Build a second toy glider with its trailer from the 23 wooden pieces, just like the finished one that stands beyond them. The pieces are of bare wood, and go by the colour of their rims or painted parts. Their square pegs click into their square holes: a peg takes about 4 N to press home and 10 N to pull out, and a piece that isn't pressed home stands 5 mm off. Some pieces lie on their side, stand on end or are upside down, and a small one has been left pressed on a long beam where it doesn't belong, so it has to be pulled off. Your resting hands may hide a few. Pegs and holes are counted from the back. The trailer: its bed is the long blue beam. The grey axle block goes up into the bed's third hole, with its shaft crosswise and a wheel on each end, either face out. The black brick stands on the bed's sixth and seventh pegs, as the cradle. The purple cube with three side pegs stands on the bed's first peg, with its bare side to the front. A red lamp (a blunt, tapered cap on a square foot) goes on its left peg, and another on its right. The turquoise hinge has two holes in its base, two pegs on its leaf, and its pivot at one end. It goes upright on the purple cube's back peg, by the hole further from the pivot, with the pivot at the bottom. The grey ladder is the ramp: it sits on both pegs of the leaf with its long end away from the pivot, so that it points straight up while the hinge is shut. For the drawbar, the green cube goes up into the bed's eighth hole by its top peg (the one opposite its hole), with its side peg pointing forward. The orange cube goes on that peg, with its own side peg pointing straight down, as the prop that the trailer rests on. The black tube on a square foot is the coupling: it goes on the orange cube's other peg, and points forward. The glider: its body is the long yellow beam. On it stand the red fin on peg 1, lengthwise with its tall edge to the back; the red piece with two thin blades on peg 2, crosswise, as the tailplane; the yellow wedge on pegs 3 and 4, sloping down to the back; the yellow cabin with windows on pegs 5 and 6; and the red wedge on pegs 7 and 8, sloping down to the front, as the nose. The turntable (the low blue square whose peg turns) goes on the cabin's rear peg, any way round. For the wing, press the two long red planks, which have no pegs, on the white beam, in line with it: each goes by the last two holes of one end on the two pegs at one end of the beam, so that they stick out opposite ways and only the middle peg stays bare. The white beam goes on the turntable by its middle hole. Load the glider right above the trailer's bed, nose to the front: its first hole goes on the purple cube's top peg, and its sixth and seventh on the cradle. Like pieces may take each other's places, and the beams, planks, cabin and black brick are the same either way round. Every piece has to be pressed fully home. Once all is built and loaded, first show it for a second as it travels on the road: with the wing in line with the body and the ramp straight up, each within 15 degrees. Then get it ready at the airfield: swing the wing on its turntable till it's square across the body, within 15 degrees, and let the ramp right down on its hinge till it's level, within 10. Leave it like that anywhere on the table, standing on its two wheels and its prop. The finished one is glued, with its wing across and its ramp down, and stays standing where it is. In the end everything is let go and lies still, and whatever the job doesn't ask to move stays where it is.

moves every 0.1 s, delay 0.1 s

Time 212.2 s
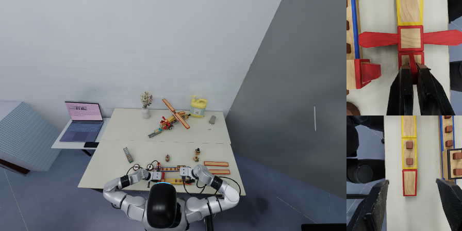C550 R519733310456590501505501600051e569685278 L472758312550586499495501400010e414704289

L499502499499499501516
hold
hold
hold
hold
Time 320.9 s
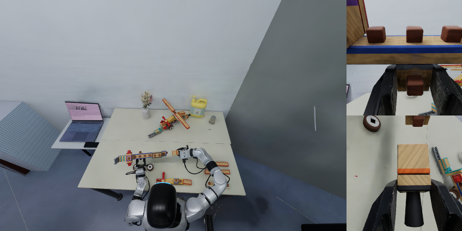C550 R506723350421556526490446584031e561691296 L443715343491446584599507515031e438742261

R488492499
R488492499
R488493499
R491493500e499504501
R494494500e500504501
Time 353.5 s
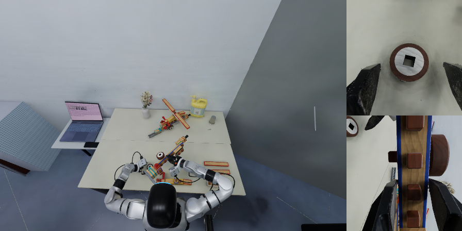C550 R489710335420538546474408529031e565685289 L452759337564571529542500409071e414718279

L502507502
L504512503
L504514504
L502508503
L502506503
L502505503
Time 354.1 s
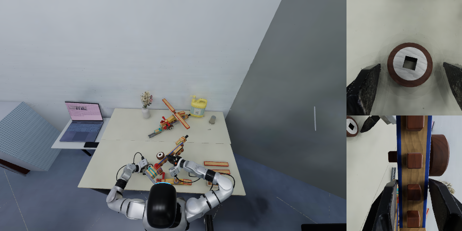C550 R489710335420538546474408529031e565685289 L453764338564571529542499409071e416721280

L503507503
L503507502
L502505502
L502504502
L502504503
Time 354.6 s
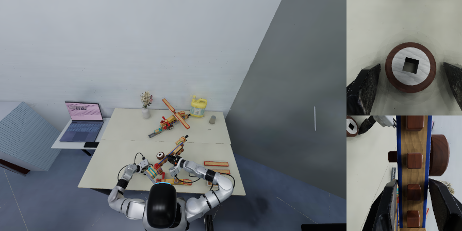C550 R489710335420538546474408529031e565685289 L454766338564571529542499409071e417722280

L502503502
hold
L500501500500500501460
L500501500500500501460
L500501499500500500460
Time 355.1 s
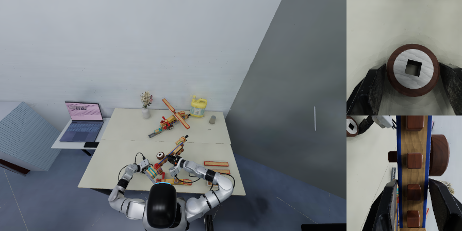C550 R489710335420538546474408529031e565685289 L455767339564571530542500409052e417722280

L500501499500500500460
L500500499500500500460
L500501499500500500460
hold
hold
hold
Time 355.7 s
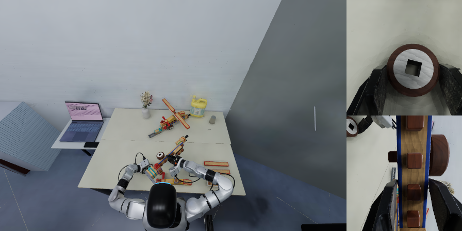C550 R489710335420538546474408529031e565684288 L455767339564570530542501409051e417722280

hold
R505501501494504499490
R509502502488508499490
R512504502483511498490 L500495500
R512506500482511497490 L500489499
R513507500481511497490 L500479500
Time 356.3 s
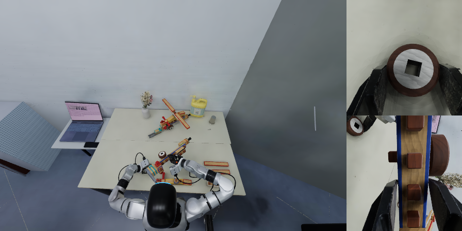C550 R493711336425547548476415546031e565683287 L455767338563572530542500409051e417722280

R514508501481512497490 L500469502
R514509501480512497490 L511468501509503499490
R514509501480512497490 L522472499517506500490
R514508501480512497490 L529474498522509500490
R514508501481512497490 L529473499525510501490
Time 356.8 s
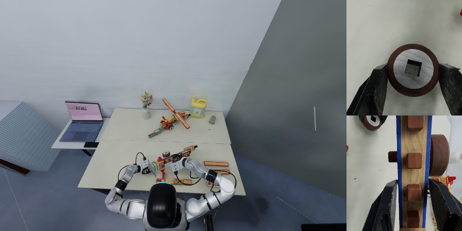C550 R499714336436562544484432572031e564681287 L460758335565568534537510408051e415720277

R514508501481511497490 L528473500526509501490
R514508501481511497490 L528474498526509501490
R514508501481511497490 L529475498525509501490
R514507501481512497490 L530475497525510501490
R515507501480512497490 L531477495524510501490
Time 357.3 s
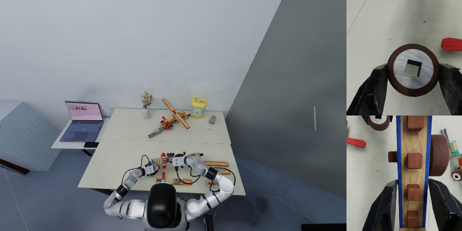C550 R504717336445575535496455589031e563679288 L471749333570555547526542413051e414721272

R515507501480512497490 L530478493524510501490
R515508500480512497490 L531478493524510501490
R515509500480512497490 L530479493524510501490
R515509500480512497490 L531479492523510501490
R515508500480512497490 L531479491523510501490
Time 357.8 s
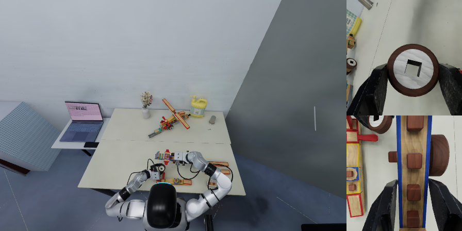C550 R510719336452585522511482598031e560677292 L483742330576539553515568428051e416724272

R515508500480512496490 L531478491523510501490
R515507500480512496490 L531479490523510501490
R515507500480512496490 L531479490523510501490
R516507500481512497490e491503511 L531480489523510501490
R512505500487508498490e495504507 L531480489523510501490
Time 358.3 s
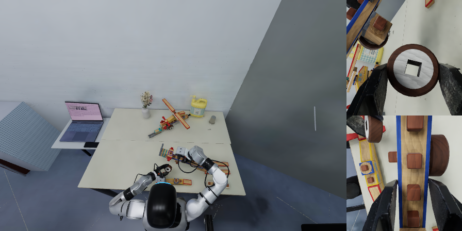C550 R515722336457590504528509596031e557677296 L495734327582522553506588453051e419727274

R508502501494504498490 L530481489523510501490
R502499500 L521486491516508500490
L518489492513507500490
L517489493512506500490
L518488493513506500490
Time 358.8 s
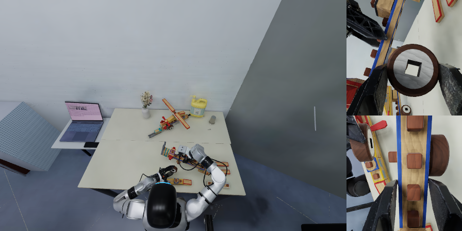C550 R517723336458591501532514594031e555678297 L504728324587510548502597476051e423730278

L514491494510505500490
L510494499506503500490
L507497503503502499490e507505504
L506498505
L504499506
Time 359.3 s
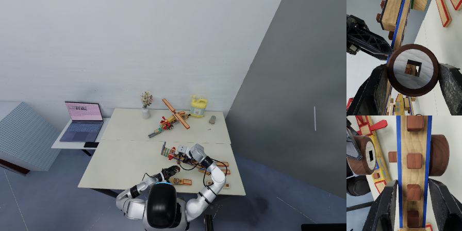C550 R517723336458591500532514594031e555677297 L507727324589506546502599483051e425731280

L504498507
L504497506
L504496503
L503496500
L503496499
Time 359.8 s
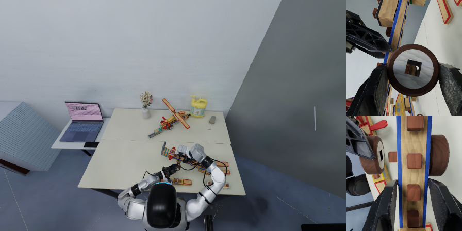C550 R517723336458591500532514594031e555677297 L508728327589507546500599484051e427732282

L503496499
L503495499
L502496498
L501497499
L501498499
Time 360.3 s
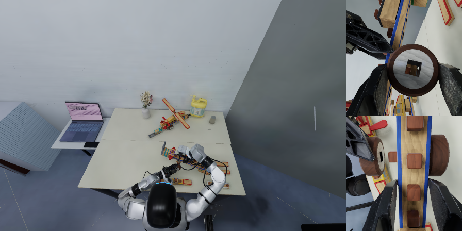C550 R517723336458591500532514594031e555677297 L508727327589506545501599484051e427732282

hold
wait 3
L500497502500500498490
L501496505500500496490
L501497507499500497490
L500501508
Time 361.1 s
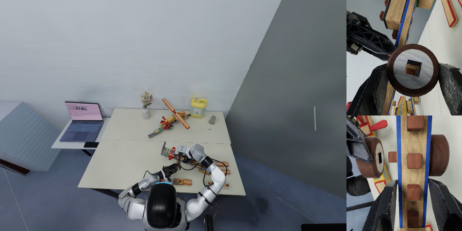C550 R517723336459591500532514594031e555677297 L509725327589503545505599484051e428732283

L500502506
L500503505
L500502503
L500501502
L499501502
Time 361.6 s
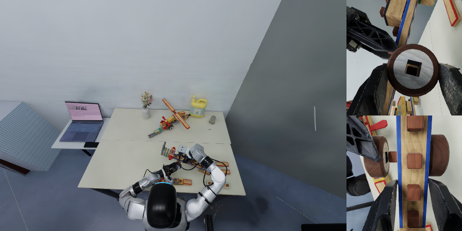C550 R517723336459591500532514594031e555677297 L509726329589503545505599484051e428732284

L499501502
L499502501
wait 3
L499501501
L499501502
L500501502
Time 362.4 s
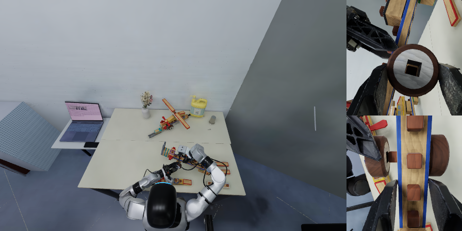C550 R517723336459591500532514594031e555677297 L509726329589503545505599484051e428732284

L500500502
L501499502
L501499503
L501500503
L501500504
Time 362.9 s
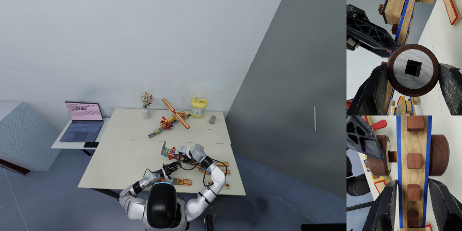C550 R517723336459591501532514594031e555677298 L509726330590503544504599484051e429732285

L501500504
L501501504
R498501497499499501490 L500501505
R497501495498498502490 L498501506500498500490
R496501494497498502490 L498502507
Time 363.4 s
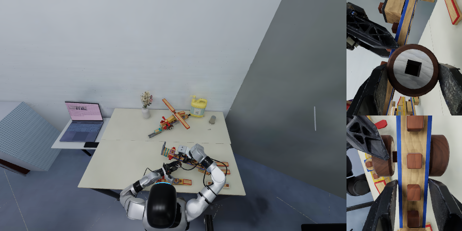C550 R517723336459591501532513594031e555677297 L510726331590503544505599484051e429732286

R496501493497498502490 L498501508
R495501491496498502490 L497502510500497501490
R493501489495497503490 L496502511499496501490
R492501488494497503490 L495502512499495501490
R492501488494497503490 L495502513499495501490
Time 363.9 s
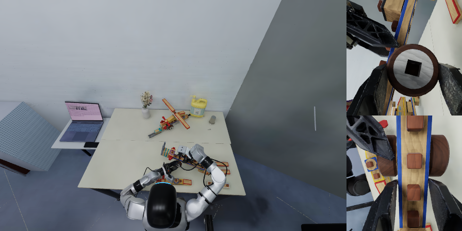C550 R517723336459591501531514594031e555677297 L510726332590503544505599484051e429732286

R492501487493496503490 L495502514499495501490
R491501486493496504490 L495502516500495501490
R491501485493495504490 L494503517499495501490
R500500500500500500490 L500500500500500500490
R500500500 L500500500
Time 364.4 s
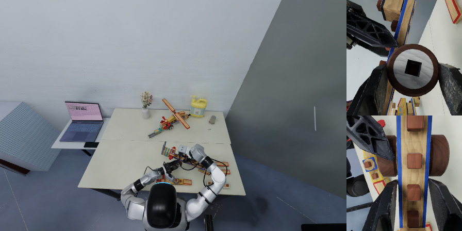C550 R517723336459591502533513594031e555677297 L510726333590503543504599485051e430732287

hold
L499501502
R498501498 L499501502
R498501498 L499501503500499501521
R499500498 L499501502500499501521
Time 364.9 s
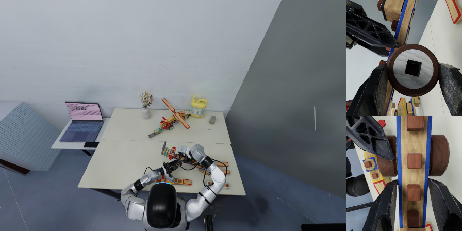C550 R517723336459591501532514594031e555677297 L510727333590503544505599484061e430731287

L499501502500500501518
L500500500
hold
hold
hold
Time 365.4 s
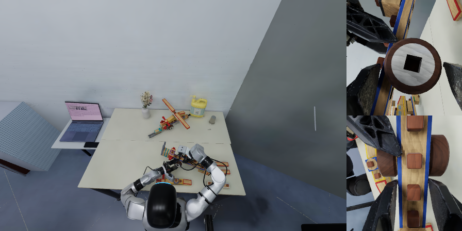C550 R517723336458591500531514594031e555677297 L510727334589503544504599485071e429731286

L497499493
L493498486
L489497480
L488495477
R491509501501498498490 L483486485
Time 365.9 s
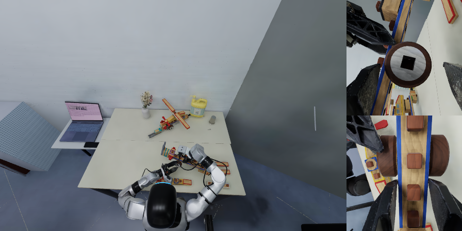C550 R517723336459591501531514594031e554678299 L505727328589505544503599483071e424729283

R482517503502495497490 L478476492
R475522503503493496490 L474471498
R473521503503492496490 L474472497
R474520504504492496490 L474472498
R474520504503492496490 L473472498
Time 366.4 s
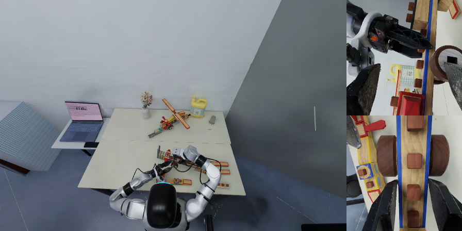C550 R507732337465594498522510597031e549681304 L495717327589505545502599485071e417721279

R476521506504493496490 L473471499
R476522507504492496490 L472470500
R478522507505493495490 L472470500
R478520507505493495490 L472472502
R486513506504496496490 L481478502
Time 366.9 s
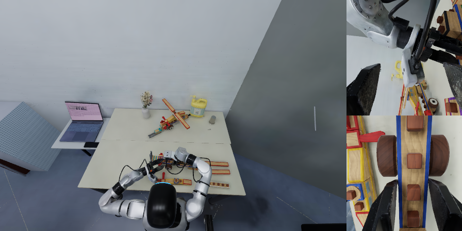C550 R496742338471596498510506599031e539686310 L483707327590505544502599484071e410711274

R488512506503496497490 L490486502
R490511507503497497490 L495494502
R487512505503495497490 L496499502
R491509505503497497490 L497500503
R496509504502498498490 L497500503
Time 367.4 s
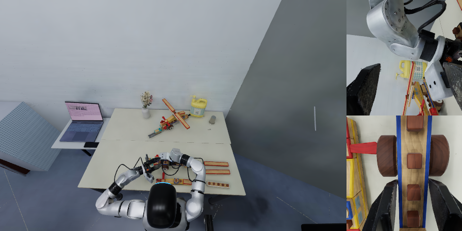C550 R490747340474597499504502600031e533689312 L481703327590503543504599485071e409708273

R500508503 L497501503
R501508502 L497501503
R501507502 L498500502
R500508502
R500508502
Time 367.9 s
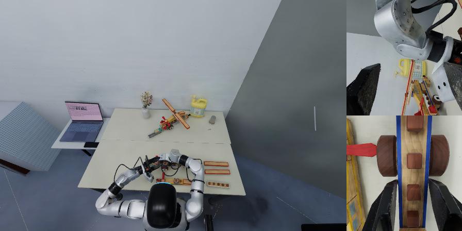C550 R490752340475597498504503600031e531692312 L480703328590503544504599485071e409707273

R500505502
R500502502
R500500502
hold
hold
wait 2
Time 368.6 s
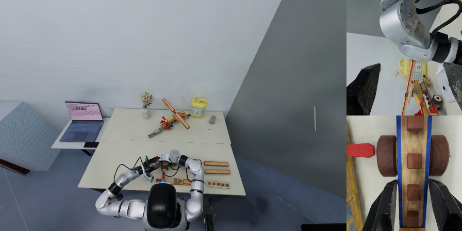C550 R490753340475597499504502600031e531693312 L480703328590503544504599485071e409707273

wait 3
R501501502
R502504504502501500490
R502504504
R501505502
R501505500
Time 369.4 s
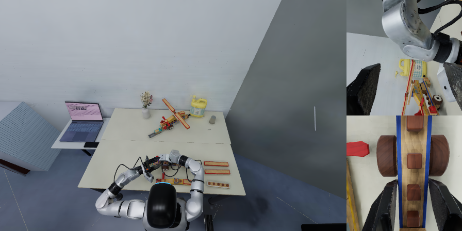C550 R490754341475597501504500600031e531693312 L480703328590503544504599485071e409707273

R501506500
R500505500
R500503500
hold
R501502499
